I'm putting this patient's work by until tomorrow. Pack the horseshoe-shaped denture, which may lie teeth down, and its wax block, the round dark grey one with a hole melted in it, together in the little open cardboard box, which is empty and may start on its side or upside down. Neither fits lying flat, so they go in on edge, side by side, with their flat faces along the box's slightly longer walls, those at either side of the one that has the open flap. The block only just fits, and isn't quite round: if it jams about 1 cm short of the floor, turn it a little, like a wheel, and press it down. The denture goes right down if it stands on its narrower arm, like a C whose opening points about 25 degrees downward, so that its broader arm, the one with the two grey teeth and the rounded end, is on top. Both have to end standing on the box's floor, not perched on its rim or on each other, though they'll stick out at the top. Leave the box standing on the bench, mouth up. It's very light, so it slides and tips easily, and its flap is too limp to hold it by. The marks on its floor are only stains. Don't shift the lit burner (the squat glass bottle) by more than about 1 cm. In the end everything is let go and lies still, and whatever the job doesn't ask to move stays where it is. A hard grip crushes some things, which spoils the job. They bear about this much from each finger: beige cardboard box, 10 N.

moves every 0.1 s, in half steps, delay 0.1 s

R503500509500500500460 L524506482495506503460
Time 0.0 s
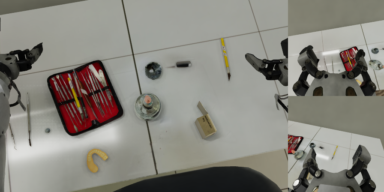C574 R576680335457530586589498545121e592705216 L424677330494561579600504504120e419688218

R503500517500500500460 L547512464491514504460
R502498521500500500466 L559516456491518506470
R501498514500500500486 L535510474495510503489e462484483
R501498514 L537510474493510503500e454474486
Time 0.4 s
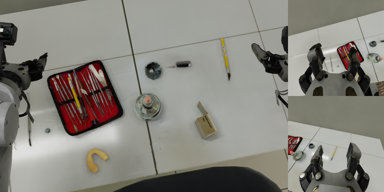C574 R577680338457530585589498545075e592705219 L434679323500565576600506495078e417688216

R503500519 L543512463490514508500
R502500521 L558512458490518508500
R502498513 L535508474495510505500e469478492
R501498514 L535510474493510503500e459470493
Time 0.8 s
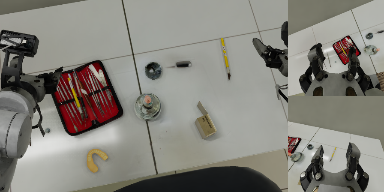C574 R577680341458530586589498545075e593705222 L443682317504569572599509486078e411685215

R503498519 L543512465491514506500
R502498521 L558512458491518506500
R501498514 L537506474495512503500e473474501
R501498514 L533506473495510505500e471470505
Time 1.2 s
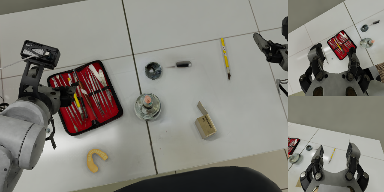C574 R578680344458530586589499545075e594704224 L452684310509574567596511476078e406680215

R503498519 L543510465492514509500
R502498521 L560514458491518506500
R500498512 L535508476495510503500e473460513
R499498514 L533508475495512505500e479464517
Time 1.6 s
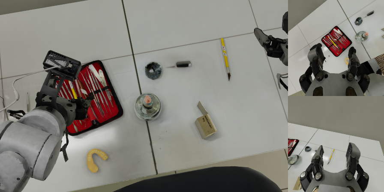C574 R579680347458530586589499545075e594704227 L461687303512577562594512467078e402674217

R503500519 L544510467490514508500
R504498521 L560514458489518506500
R502498513 L534506478495512503500
R499498506 L536508478495512505500e495470526
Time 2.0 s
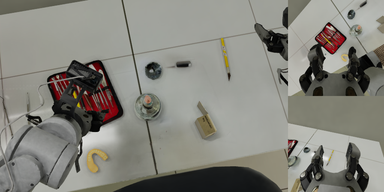C574 R579680350458530586589499545075e594703229 L469689297514581556589514457078e400668223

L552514471491514506500e498458542
L561516468490518508500
L537506484495512503500
L539510485495512503500
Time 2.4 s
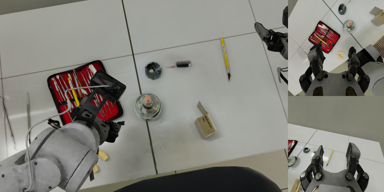C574 R579680351458530586589498545075e594703230 L479692291517585550584514448078e401662230

L554516481493514507500e522472549
L569522476489518506500e530466560
L538510491495512505500
L538512493495510505500
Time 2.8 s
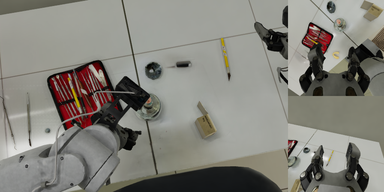C574 R579680351458530586589498545075e594703230 L489695288518588543578513439078e406659238

L557518490491514506500
L570522486489518506500e547474555
L540512493493512503500e524466537
L538514501495510505500
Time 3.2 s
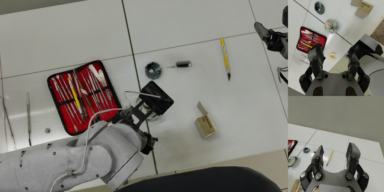C574 R579680351458530586589498545075e594703230 L500699285519592535571511431078e414656246

L555520502493514507500
L570526496491518506500
L541516499493510503500e533468530
L540516503493510503500e535460531
